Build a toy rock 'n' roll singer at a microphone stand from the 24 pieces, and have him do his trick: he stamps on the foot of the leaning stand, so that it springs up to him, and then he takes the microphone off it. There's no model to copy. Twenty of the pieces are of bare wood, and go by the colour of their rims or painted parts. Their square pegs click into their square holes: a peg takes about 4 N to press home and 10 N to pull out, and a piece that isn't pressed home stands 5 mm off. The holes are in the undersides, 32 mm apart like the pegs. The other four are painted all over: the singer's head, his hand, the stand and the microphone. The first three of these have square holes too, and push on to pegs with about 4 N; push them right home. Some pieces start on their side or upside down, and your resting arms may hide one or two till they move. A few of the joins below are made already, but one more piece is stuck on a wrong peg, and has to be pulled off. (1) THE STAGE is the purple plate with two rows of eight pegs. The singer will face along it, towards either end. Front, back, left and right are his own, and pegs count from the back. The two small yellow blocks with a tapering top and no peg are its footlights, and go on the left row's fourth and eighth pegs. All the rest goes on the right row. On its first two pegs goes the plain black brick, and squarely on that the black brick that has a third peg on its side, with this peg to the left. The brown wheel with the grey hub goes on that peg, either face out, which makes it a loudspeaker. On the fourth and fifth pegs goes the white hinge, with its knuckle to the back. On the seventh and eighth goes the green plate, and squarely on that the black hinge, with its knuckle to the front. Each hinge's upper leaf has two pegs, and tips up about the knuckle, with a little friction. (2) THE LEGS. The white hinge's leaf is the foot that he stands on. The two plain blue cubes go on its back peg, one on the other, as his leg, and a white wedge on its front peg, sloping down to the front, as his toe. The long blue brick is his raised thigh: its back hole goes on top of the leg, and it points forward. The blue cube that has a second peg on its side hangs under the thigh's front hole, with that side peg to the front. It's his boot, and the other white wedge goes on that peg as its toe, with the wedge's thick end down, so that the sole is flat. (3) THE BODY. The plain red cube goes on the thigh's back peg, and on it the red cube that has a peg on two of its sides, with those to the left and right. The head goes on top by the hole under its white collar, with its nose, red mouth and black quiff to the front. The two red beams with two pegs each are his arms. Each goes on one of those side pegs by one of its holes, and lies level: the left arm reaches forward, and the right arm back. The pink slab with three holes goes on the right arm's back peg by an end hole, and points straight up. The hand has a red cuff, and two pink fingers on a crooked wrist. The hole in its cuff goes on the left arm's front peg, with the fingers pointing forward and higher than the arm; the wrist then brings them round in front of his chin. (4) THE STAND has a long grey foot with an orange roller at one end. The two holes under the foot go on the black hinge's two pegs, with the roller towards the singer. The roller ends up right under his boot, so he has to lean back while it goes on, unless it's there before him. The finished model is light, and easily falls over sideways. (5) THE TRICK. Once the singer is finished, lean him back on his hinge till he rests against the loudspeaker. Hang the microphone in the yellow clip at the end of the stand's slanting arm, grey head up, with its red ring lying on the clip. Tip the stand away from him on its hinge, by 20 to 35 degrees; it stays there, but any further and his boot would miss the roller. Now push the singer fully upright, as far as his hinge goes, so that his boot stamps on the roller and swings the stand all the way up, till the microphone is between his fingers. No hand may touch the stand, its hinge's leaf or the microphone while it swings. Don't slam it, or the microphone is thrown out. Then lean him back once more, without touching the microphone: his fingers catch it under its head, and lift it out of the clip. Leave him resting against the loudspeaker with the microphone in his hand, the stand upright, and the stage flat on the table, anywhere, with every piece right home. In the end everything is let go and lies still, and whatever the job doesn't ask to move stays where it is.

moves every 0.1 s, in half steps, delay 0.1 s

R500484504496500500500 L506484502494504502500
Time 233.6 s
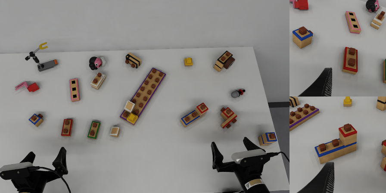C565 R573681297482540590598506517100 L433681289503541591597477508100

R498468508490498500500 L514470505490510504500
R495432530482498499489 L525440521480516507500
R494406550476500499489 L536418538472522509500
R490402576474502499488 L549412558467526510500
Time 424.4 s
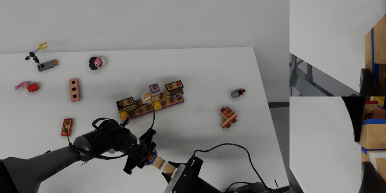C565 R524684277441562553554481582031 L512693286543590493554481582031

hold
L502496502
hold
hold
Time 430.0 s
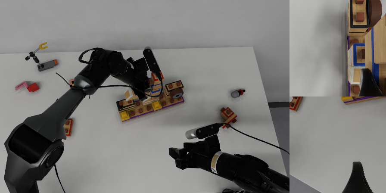C565 R531672289443572539582544537049 L512675343547587518531502405031

R494490504 L496524510
R494490502 L496520510
R494490502 L498512508
R492492502 L498508508
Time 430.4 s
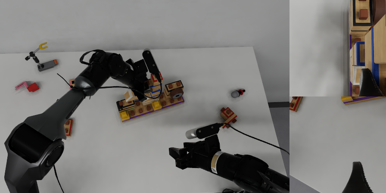C565 R531672289443572539582544537049 L511677344547586518532502405031

R492490502 L498508506
R492490502 L498506506
R494492502 L498506506
R494490502 L498506506
R494490502 L498506506
R492490502 L498506506
R492490502 L498506504
R492492502 L498504502
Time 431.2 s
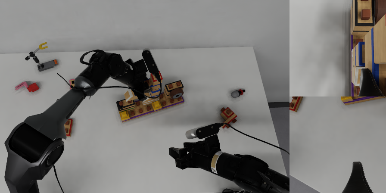C565 R531672289443572539582544537049 L511678344547586519533503406031

R494492502
R494490502
R492492502
R492492500 L498506502498500498490
R492490502 L498510502
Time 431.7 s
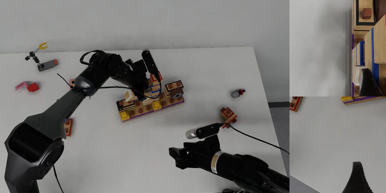C565 R531672289443572540582544537049 L511678344547586519533502406031

R494492502 L498514502
R494492502 L500514502498500498490
R494492502 L500512500
R494492502 L500510500
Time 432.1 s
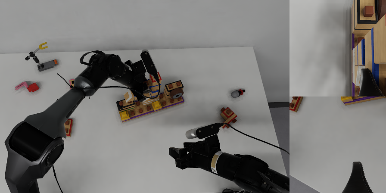C565 R531672289443572540582544537049 L511680345548586518533501406031

R494492502 L500508500
R492490502 L500508500
R492490502 L500506500
R492492500 L500506500
